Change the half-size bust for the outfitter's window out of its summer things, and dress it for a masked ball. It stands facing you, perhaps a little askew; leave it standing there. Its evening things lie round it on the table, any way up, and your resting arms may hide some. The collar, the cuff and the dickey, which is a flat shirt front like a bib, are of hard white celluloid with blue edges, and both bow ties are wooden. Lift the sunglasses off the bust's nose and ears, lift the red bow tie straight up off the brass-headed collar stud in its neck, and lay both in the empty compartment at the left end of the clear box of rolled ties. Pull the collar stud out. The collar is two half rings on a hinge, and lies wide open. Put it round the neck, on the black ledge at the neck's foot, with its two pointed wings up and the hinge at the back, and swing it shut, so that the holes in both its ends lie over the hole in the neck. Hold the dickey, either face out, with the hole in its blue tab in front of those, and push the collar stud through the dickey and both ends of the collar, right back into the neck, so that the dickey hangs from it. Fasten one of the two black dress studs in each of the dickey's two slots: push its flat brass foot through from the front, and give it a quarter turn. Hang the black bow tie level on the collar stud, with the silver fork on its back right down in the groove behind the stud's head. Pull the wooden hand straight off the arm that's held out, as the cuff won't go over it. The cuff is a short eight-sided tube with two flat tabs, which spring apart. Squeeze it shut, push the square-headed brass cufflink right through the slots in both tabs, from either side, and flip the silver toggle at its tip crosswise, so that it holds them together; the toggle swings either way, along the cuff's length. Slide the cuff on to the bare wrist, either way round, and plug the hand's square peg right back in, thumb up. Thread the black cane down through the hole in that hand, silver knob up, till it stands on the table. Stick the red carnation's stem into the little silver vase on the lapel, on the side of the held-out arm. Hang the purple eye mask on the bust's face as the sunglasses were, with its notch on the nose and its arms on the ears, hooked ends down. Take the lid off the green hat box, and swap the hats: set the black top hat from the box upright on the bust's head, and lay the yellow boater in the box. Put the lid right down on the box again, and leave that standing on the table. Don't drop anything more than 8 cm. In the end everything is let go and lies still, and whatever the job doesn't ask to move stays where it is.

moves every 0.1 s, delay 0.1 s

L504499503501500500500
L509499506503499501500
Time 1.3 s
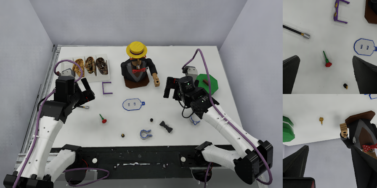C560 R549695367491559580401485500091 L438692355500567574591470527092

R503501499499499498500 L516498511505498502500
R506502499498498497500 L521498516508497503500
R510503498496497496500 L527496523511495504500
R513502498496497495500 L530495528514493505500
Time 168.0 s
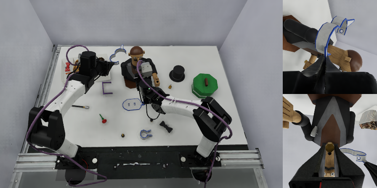C560 R505700391479522595403508477017 L468686403526548584515412545003

R501466489508502511490
R501470495507503511490
R500473497507503510490
R500473499507503510490
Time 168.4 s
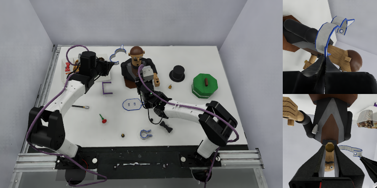C560 R506698385479521595403508477017 L468686403526548584515412545003

R499474497507502510490
R499472497507502511490
R499471497507502511490
R498470499507502511490
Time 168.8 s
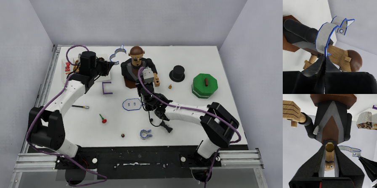C560 R507699382479521595403509477017 L468686403526548584515412545003

R498472502507502511490
R498473504506502511490
R498475505506502511490
R497474506506502511490
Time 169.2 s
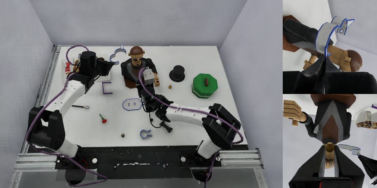C560 R507698381479521596403509477017 L468686403526548584515412545003

R497474506506502511490
R497473506506502511490
R497474506506502510490
R496476506506502509490
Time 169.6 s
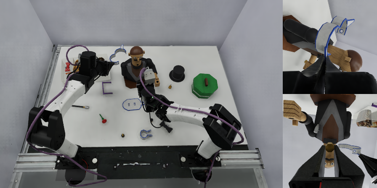C560 R508697381479520596403507478017 L468686403526548584515412545003

R496481505505501507490
R496486505504500505490
R496490504503500503490
R496493502
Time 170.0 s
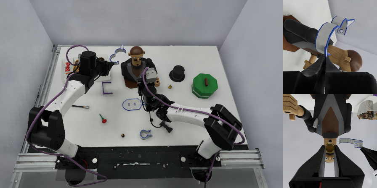C560 R507693382479515597402502479017 L468686403526548584515412545003

R497497501
R499502500
R501505500
R500505500
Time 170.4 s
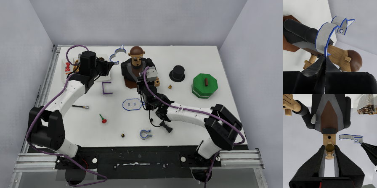C560 R506690382479512597402500479017 L468686403526548584515412545003

R500505500
R500505500
R500505499
R500505500
R500505500
R501505500
R500504500 L505501500
R500504500 L510501501
R500504499 L518502502501503501498
R500503499 L523504504501505501498
L520504503501504501498
L516504503500506502498
L512502502500508502498
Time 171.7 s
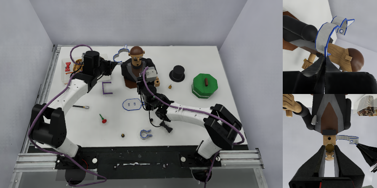C560 R506691382479513597402501479017 L473687404528548583516412545003

L514501502501511502498
L516504500500515502498
L517506498500518503498
L515505498500519503498
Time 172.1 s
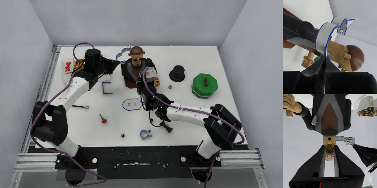C560 R506691382479513597402501479017 L476686405535547581519412543003

L511504497500515503498
L511505496499515502498
L512507495498516503498
L510509495498515503498
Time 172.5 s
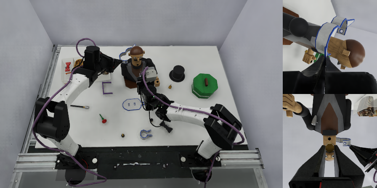C560 R506691382479513597402501479017 L480685406546545577525411538003

L509510495497514503498
L509510494497514502498
L508508494497511502498
L505508494498508502498
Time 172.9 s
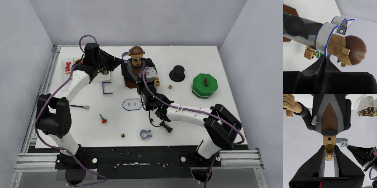C560 R506691382479513597402501479017 L482685407554545571529411535003

L503509493497505502498
L501509494497504502498
L501509495497503502498
L500509495497502502498
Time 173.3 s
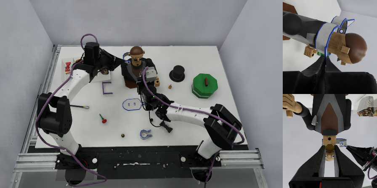C560 R506691382479513597402501479017 L483685406557545569530411533003

L500508496498502502498
L500506497
L500504498
L500503499
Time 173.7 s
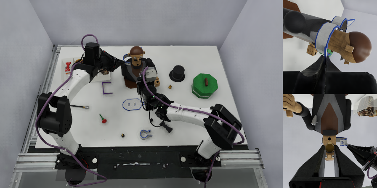C560 R506691382479513597402501479017 L483687405557547567532412534003

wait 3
L502501501500501500498
L503502502500503500498
L504501502500504500498
L504499503500505500498
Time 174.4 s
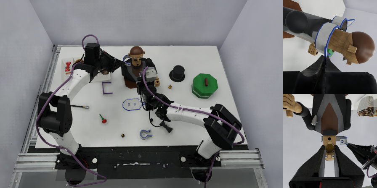C560 R506691382479513597402501479017 L483688405558548566533412535003

L504495502501505500498
L504494501501505500498
L504496501501505500498
L504497501501506500498
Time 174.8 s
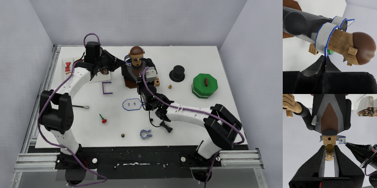C560 R506691382479513597402501479017 L484688406561548563535412533003

L504498501500506500498
L504497501500506500498
L505497501500506500498
L505497500501506500498
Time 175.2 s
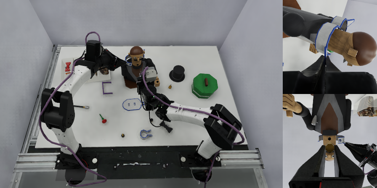C560 R506691382479513597402501479017 L485688407564548560537412532003

L505497500501506500498
L504498500500506500498
L505497501500506500498
L505497501500506500498
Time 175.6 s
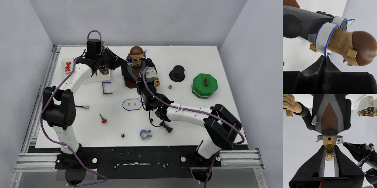C560 R506691382479513597402501479017 L486688408567548557538412529003

L505498500500507500498
L505499499500507500498
L505499499500507499498
L505499498500506499498
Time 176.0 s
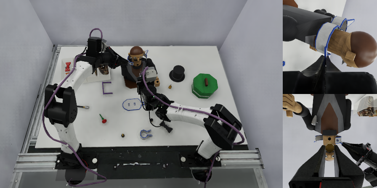C560 R506691382479513597402501479017 L488689408570548553540413527003

L506498498500506499498
L506497499500506500498
L506497499500506500498
L507498498500506500498
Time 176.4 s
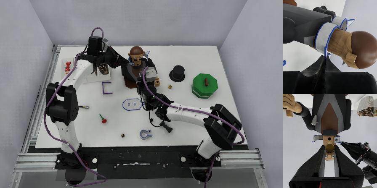C560 R506691382479513597402501479017 L489689409572548550541412525003

L507499497500507500498
L507499497500507499498
L508498497500507499498
L508498498500506499498
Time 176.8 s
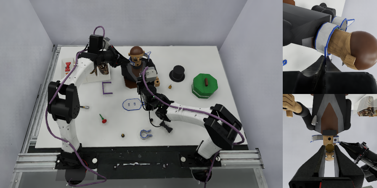C560 R506691382479513597402501479017 L490689409575548546543412523003

L507497498500505499498
L505497497500504499498
L504497497
L504497497
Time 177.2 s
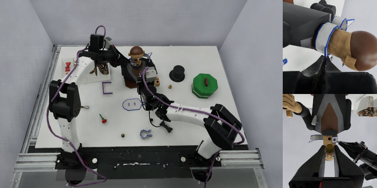C560 R506691382479513597402501479017 L491689409576548543543412522003

L504497498
L503497498
L503498498
L503500498
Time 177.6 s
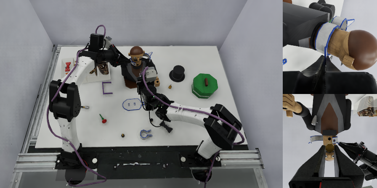C560 R506691382479513597402501479017 L491688409577547543543412521003

L502501498
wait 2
R504500503500499500490
R508499506500498500490
R514499509500495499490
R520499512500493499490
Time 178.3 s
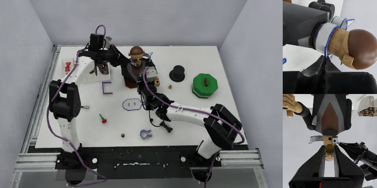C560 R507691383480513597402501479017 L491688409577547542543412521003

R527498516500489498490
R529497519500485498490
R521498515500485499490
R517499517500481498490
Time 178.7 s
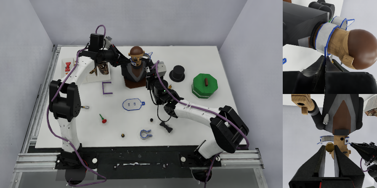C560 R517691389477514596403501476017 L491688409577547542543412521003

R513501518500477498490
R513502520499476498490
R515500524499475498490
R508498525499472498490
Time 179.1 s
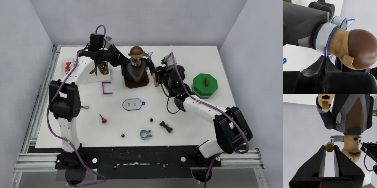C560 R528690398465515592407501464017 L491688409577547542543412521003

R501497530499468498490
R500497534499466498490
R497500532498466498490
R494501529497465498490
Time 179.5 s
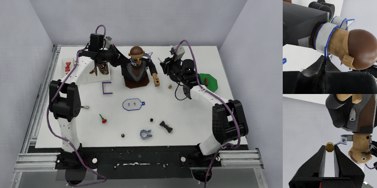C560 R535688410447515583416502446017 L491688409577547542543412521003

R488501528497464498490
R484501529497463499490
R475501527497465499490
R470504521496468499490
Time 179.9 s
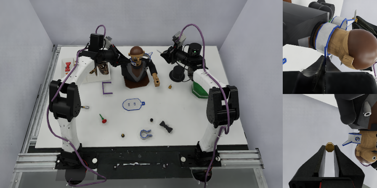C560 R535686422429516568431503428017 L491688409577547542543412521003

R473507508495475499490
R477507503495479500490
R480506502496482500490
R484504502497486500490
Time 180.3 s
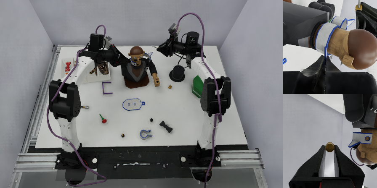C560 R529684431415516550450503414017 L491688409577547542543412521003

R485507499497490500490
R485510495496492500490
R483509495497494501490
R482509497498494501490
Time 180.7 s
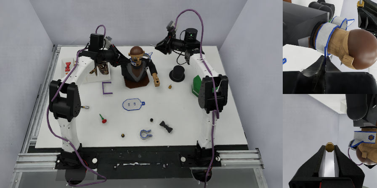C560 R527684433412517545455503411017 L491688409577547542543412521003

R483509498498495501490
R484509500498496501490
R486507501498497501490
R487505502499497501490
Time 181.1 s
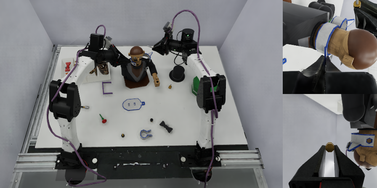C560 R523685432411517542457502410017 L491688409577547542543412521003

R487503502
R488504503
R491504503
R493504503
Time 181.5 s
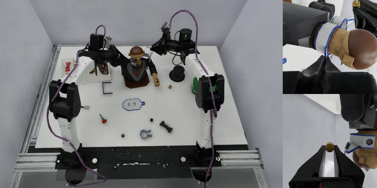C560 R520685432410517541459503409017 L491689409577547542543412521003

R495504503
R496503503
R496503503
R496503503
R496504502
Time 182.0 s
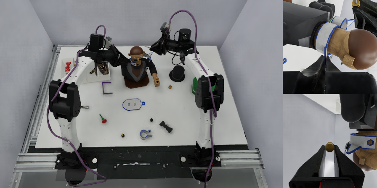C560 R519686432410517541459503409017 L491689409577548542543412521003

R497503500
R498501499
R499498499
R500498500
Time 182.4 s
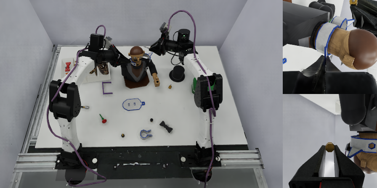C560 R519687433410517541459501409017 L491689409577548542543412521003

hold
hold
hold
hold
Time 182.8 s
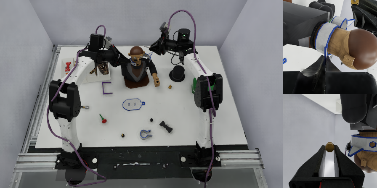C560 R518686433410517541459502409017 L491689409577548542543412521003

hold
R500501498
R499500497
R499500496 L501500500
R498501495
R497501493 L501501500
R497502491 L502501500
R497503489 L502501500
R497502488 L502500500
R499497487 L502500500
